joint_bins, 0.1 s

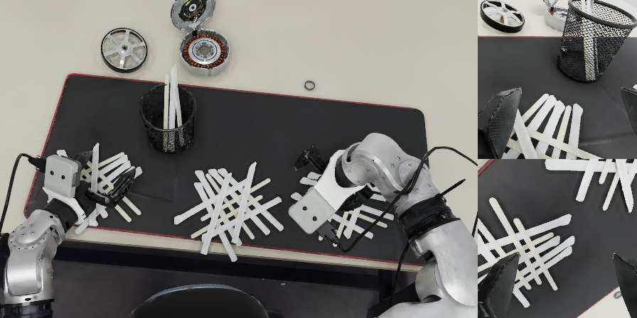R joints -49 -70 45 12 -6 -29 72, 299 -201 75, 17 25 -95, 71 64 29, 82. L joints -14 23 6 0 -23 33 -34, 364 128 64, 77 -58 -26, -54 -82 22, 82. Camera 0 1 861, 41 -9 -91, -10 -99 6

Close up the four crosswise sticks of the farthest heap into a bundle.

130 125 132 122 109 119 125 255 128 128 128 128 128 128 128 255
